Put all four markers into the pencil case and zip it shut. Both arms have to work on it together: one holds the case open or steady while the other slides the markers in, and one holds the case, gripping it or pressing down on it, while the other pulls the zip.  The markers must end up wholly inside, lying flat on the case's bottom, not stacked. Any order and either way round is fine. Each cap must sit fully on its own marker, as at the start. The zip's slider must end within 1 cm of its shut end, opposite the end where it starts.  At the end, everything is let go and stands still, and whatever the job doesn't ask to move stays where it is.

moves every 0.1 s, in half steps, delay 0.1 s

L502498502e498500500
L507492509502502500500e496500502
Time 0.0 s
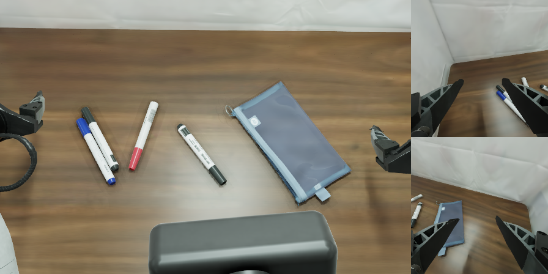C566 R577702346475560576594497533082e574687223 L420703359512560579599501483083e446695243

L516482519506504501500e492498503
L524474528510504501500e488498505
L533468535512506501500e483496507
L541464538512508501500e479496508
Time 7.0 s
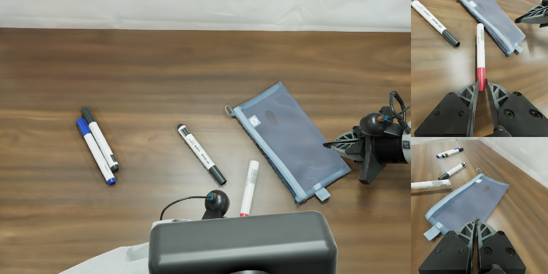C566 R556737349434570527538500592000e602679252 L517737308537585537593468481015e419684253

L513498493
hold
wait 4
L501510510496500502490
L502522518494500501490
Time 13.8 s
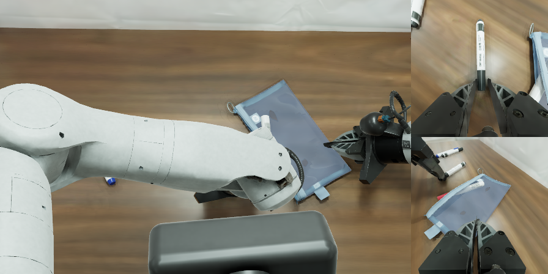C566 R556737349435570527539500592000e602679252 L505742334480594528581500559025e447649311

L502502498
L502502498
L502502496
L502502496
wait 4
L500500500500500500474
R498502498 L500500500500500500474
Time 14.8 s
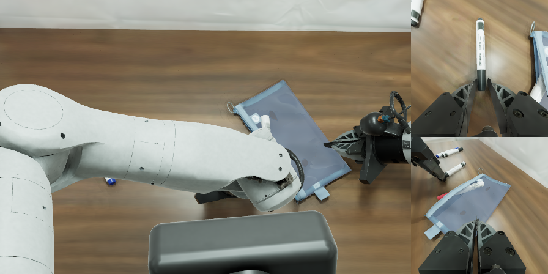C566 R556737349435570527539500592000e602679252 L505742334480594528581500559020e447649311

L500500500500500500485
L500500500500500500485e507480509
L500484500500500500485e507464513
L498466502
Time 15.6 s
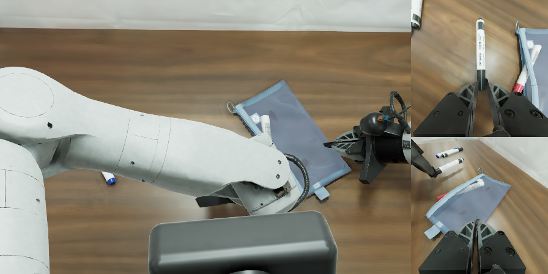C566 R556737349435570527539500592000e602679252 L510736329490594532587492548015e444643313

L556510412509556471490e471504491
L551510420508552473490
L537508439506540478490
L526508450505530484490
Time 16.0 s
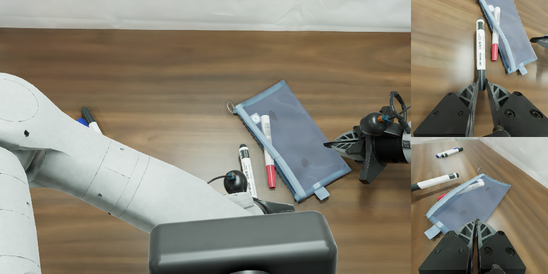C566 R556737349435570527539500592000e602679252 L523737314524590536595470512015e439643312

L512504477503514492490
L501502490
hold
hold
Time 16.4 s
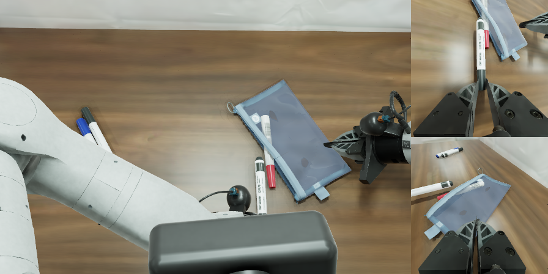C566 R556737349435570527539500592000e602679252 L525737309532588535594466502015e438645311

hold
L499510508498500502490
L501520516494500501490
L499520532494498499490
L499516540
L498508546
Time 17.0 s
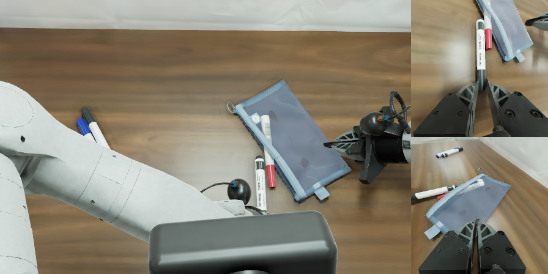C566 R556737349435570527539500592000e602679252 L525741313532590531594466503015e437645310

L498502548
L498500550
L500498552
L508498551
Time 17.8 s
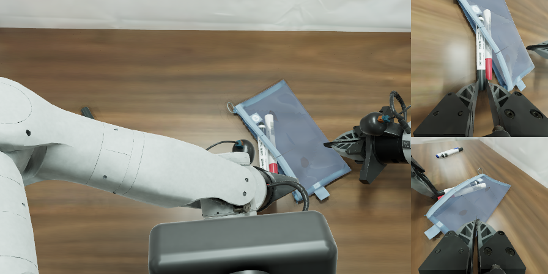C566 R556737349435570527539500592000e602679252 L528742330531590532594466504016e438644311

L514498523
L509498515
L503500506
hold
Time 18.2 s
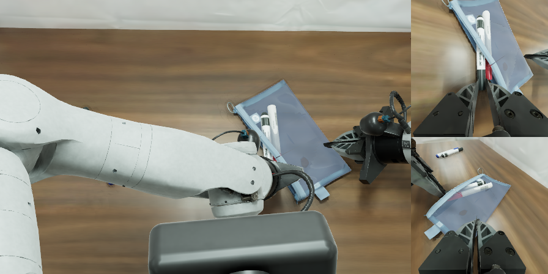C566 R556737349435570527539500592000e602679252 L530741334531589533594466504016e440644312

hold
hold
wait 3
L502498500500502500514
L502498500500500500511
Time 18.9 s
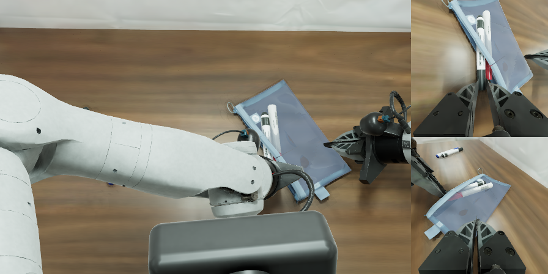C566 R556737349435570527539500592000e602679252 L530742334531589533594466504016e440644312

L500498502500500500508
hold
L493484493
L487468489
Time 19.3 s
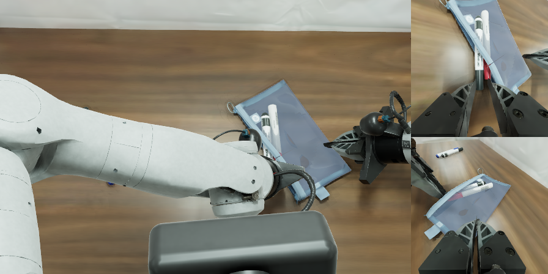C566 R556737349435570527539500592000e602679252 L530741334531589532594466503025e440644312

L465460489502496502500
L442458493502490504500
L408474498501484512500
L383490504503480516500
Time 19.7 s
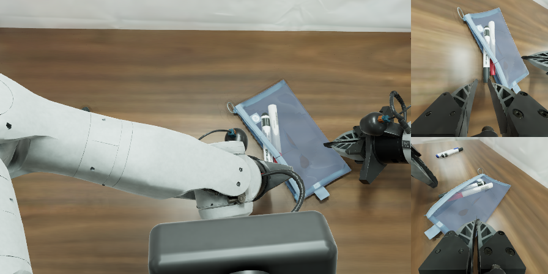C566 R556737349435570527539500592000e602679252 L521734332527590534595469508025e433639311

L371498507502478518500
L371498507502476518500
L371496507502476518500
L371498505500476518500
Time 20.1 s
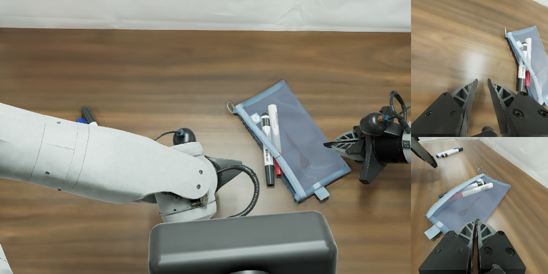C566 R556737349435570527539500592000e602679252 L496734333509592538596481523025e422633306

L371496507502476518500
L371496509502476518500
L379496506503478516500
L387496506503480514500
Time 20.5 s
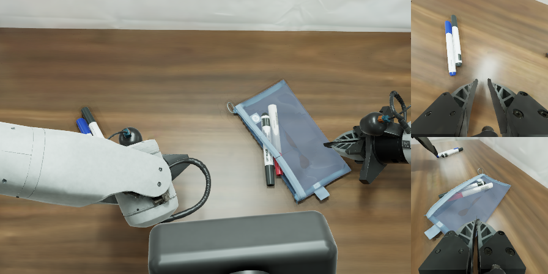C566 R556737349435570527539500592000e602679252 L470733334490592539592493538025e412629300

L411498502501484512500
L431498504501488510500
L466498503502494504500e485502485
L486498503e491504489
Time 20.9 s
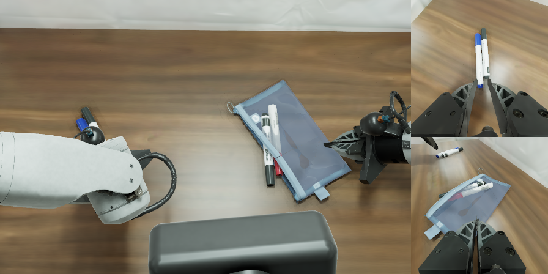C566 R556737349435570527539500592000e602679252 L454733335480590539588500547025e406626295

hold
hold
hold
L504514498
L504530498500498500500
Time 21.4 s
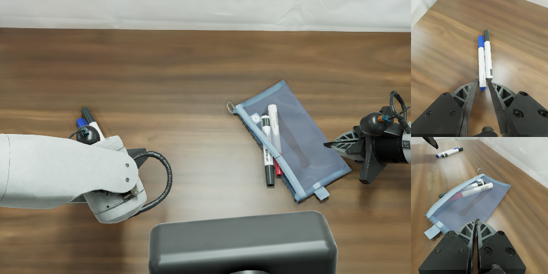C566 R556737349435570527539500592000e602679252 L453733335479590539588500548025e406627294

L506540499
L506540497
L504532496500498500500
L502524496
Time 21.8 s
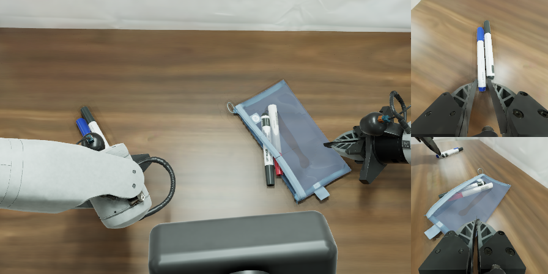C566 R556737349435570527539500592000e602679252 L454740335478590538587500549025e408631296

L504512498
L502504500
hold
hold
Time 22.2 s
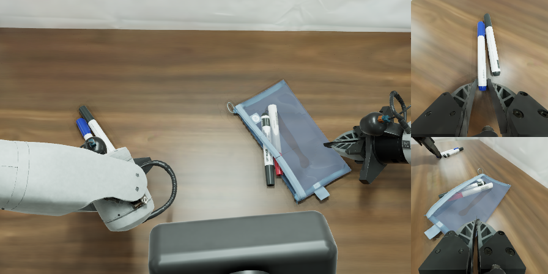C566 R556737349435570527539500592000e602679252 L454742334478590538587500550025e409633297

L502500502500500500474
L502500502500500500474
L502500500500500500485
L500500500500500500485
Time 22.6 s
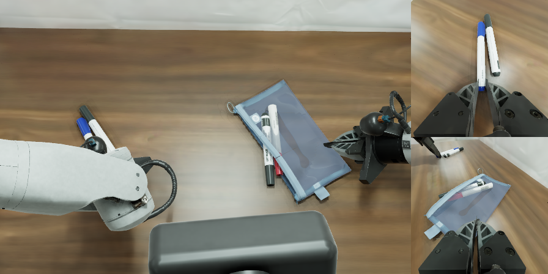C566 R556737349435570527539500592000e602679252 L454742334478590538587500550015e409632297

L500482500500500500485
L500464500
L527458490500510496490
L556464483501518490490
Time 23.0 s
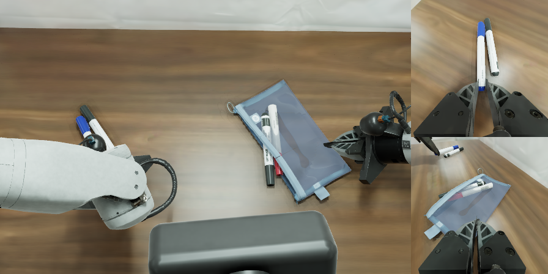C566 R556737349435570527539500592000e602679252 L455739334479590538587500549015e408631297

L591482468503532484490
L614496460504540480490
L623506446502542482490
L623508446502542482490
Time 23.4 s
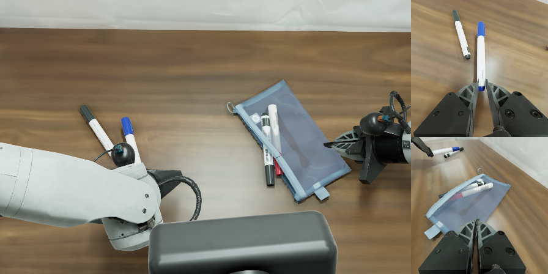C566 R556737349435570527539500592000e602679252 L474735328499590543595488528015e410630299

L625508446502542480490
L621508444500542480490
L613508447500540482490
L606508453501538484490
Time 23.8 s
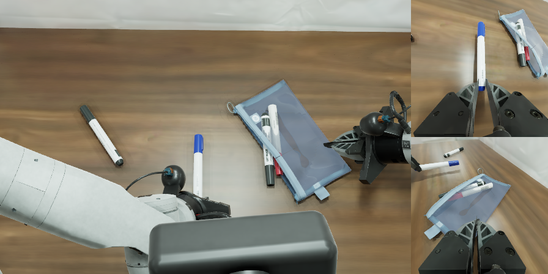C566 R556737349435570527539500592000e602679252 L499736318524588541596474499015e418635304

L581506465503530488490
L563504471501522490490
L531504485500510496490
L508502495
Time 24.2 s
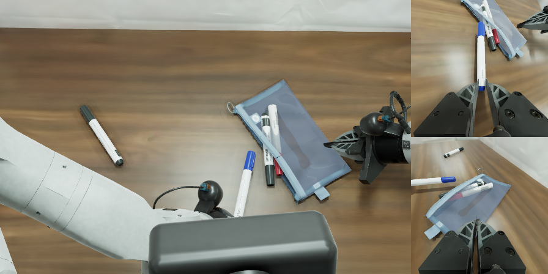C566 R556737349435570527539500592000e602679252 L515737312539585536592466481015e425639307

hold
hold
hold
L501510510498500502490
L504522518494500501490
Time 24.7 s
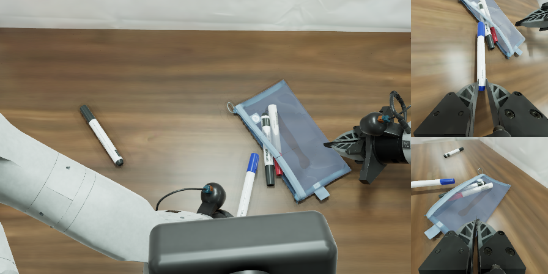C566 R556737349435570527539500592000e602679252 L515738311539585536592466480015e426639307

L512522529494498501490
L515516535496496502490
L521506540498494500490
L521500540498492498490
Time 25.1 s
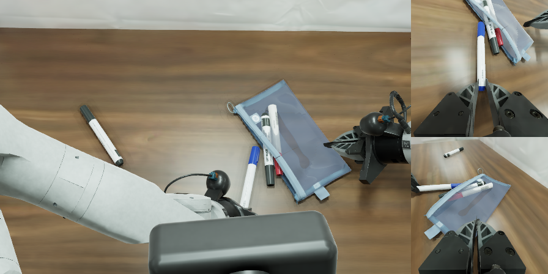C566 R556737349435570527539500592000e602679252 L517741318537586534593466483015e428641308

L527500538500490498490
L529500539500488500490
L533500535500484500490
L535500537502484500490
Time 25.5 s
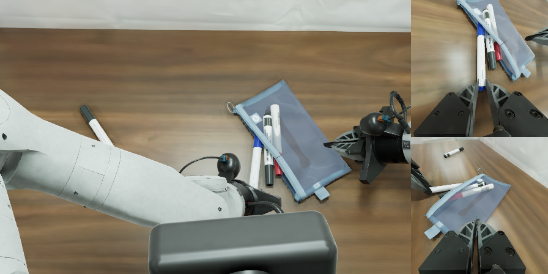C566 R556737349435570527539500592000e602679252 L522741326535586537594466491015e432643309

L535500531502486500490
L533500531500486500490
L528500522500488498490
L521500518500490498490
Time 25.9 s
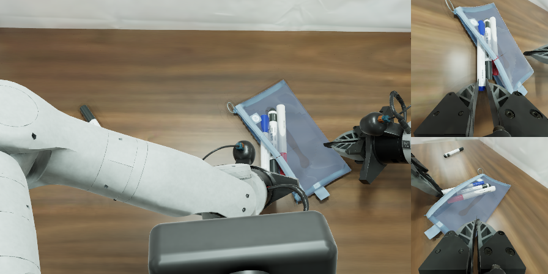C566 R556737349435570527539500592000e602679252 L528741333531586542594466501015e439646311

L509502507
L504500502
hold
hold
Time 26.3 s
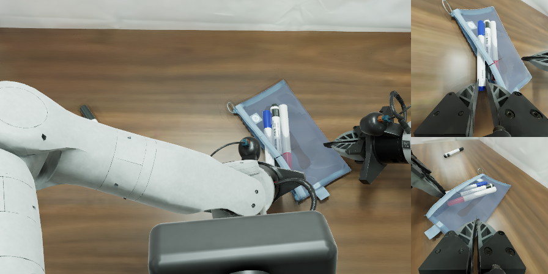C566 R556737349435570527539500592000e602679252 L530741335530585542594465504015e441647311

L500500500500500500514
L500500500500500500511
L500500500500500500508
hold
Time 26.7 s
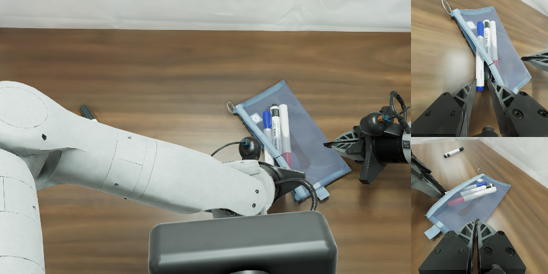C566 R556737349435570527539500592000e602679252 L530741335530585542594465504025e441647311

L495484492
L489470485
L467460487500498502500
L447460491499494506500
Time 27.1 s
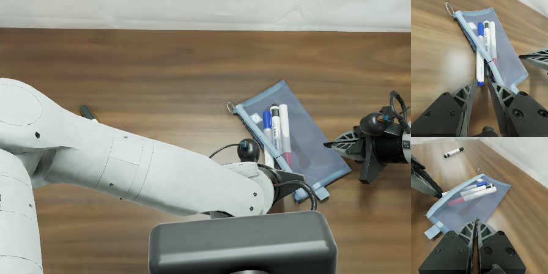C566 R556737349435570527539500592000e602679252 L528738332529586542594466504025e439645311

L411474506495486510500
L386490516493480513500
L372496523493476515500
L374496519493478515500
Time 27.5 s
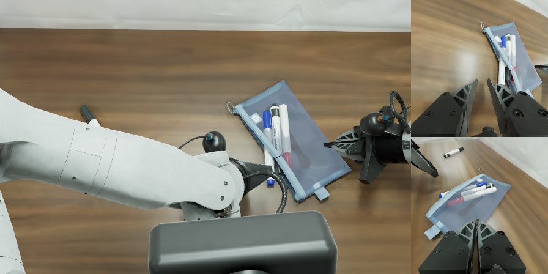C566 R556737349435570527539500592000e602679252 L510734333518589541595474516025e428639309

L372496521493478515500
L372496521493476515500
L372496519493476515500
L374496517493478515500
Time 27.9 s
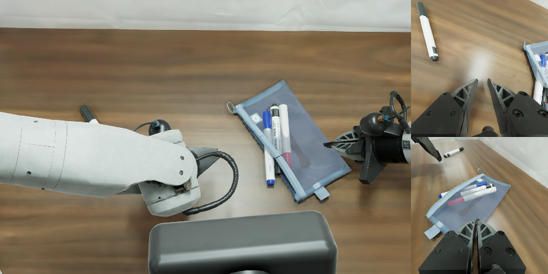C566 R556737349435570527539500592000e602679252 L485734337501593537593486533025e416633303

L380496518493478515500
L386496518495480514500
L410496516495484512500
L431498512495486510500
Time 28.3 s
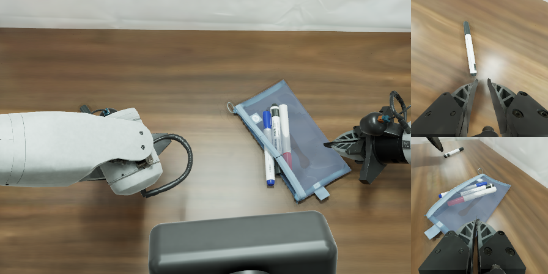C566 R556737349435570527539500592000e602679252 L462733340487594531589497546025e408629297

L465498507500494504500
L486498503e491504491
hold
hold
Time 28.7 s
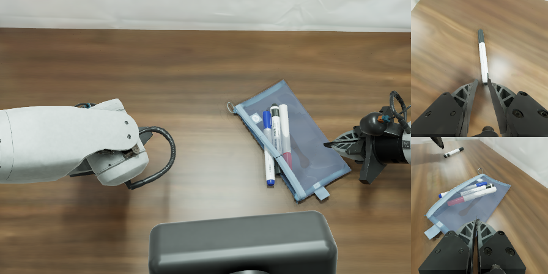C566 R556737349435570527539500592000e602679252 L455733341483594530586500550025e406628295

hold
hold
L507518509500490500500
L514536519500478500500
L513542513498486500500
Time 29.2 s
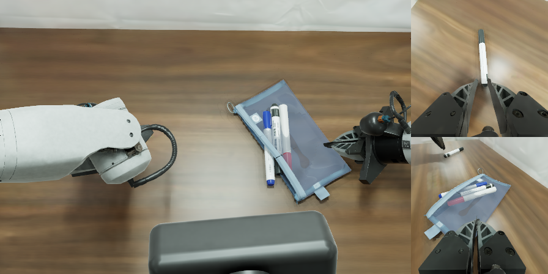C566 R556737349435570527539500592000e602679252 L456735343481594529584500555025e407630296

L508538503
L502530498
L502522496
L500512498
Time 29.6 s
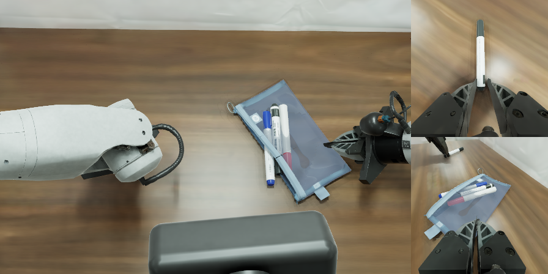C566 R556737349435570527539500592000e602679252 L457741343480594528582500558025e411634299

L500506500
hold
hold
hold
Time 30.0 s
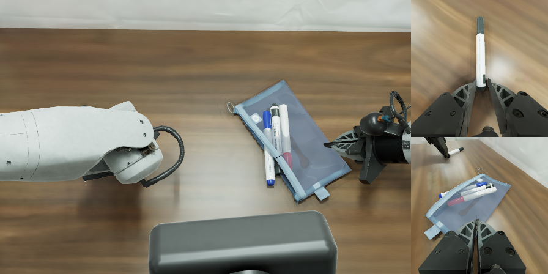C566 R556737349435570527539500592000e602679252 L457742343480594528582500558025e411635299

hold
L498500500500498500475
L498500500500500500475
L500500500500500500485
L500500500500500500485
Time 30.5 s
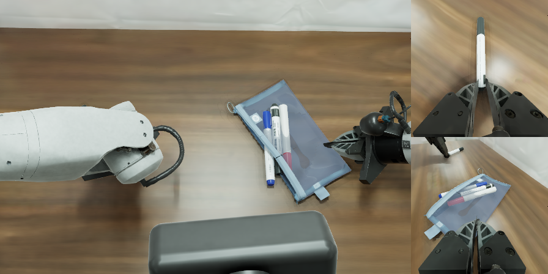C566 R556737349435570527539500592000e602679252 L457742343480594528581500558016e411635299

L500482500500500500485
L500464500
L525456488502506496490
L552460478503512492490
L586478461505520488490
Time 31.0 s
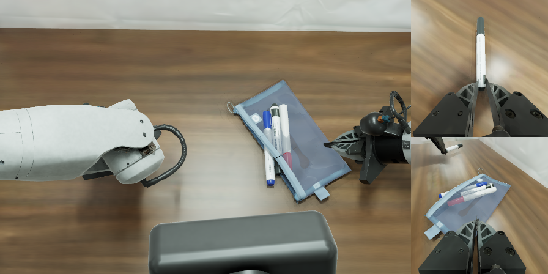C566 R556737349435570527539500592000e602679252 L460737341482594528583499556016e411633299

L606492453507526485490
L620502440504530482490
L616506436503528484490
L618506438503528484490
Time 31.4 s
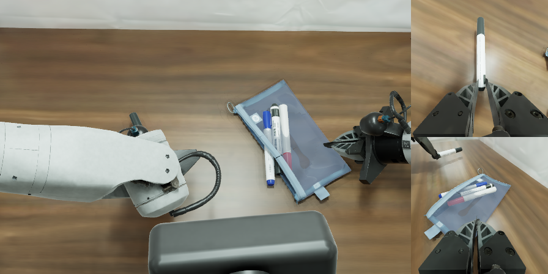C566 R556737349435570527539500592000e602679252 L481735332498594535591487540016e415635301

L618506434503530484490
L618504436503530484490
L618504434503530484490
L612504439503526484490
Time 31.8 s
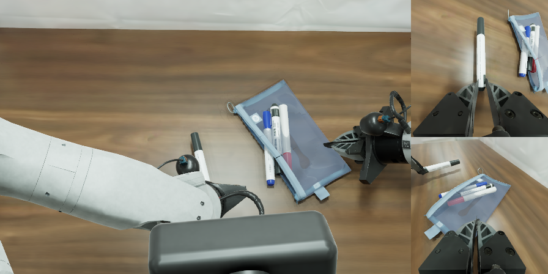C566 R556737349435570527539500592000e602679252 L504736321515592537595476521016e424640306

L601506442503526486490
L580504457503520490490
L559502467503514492490
L532500483501508494490
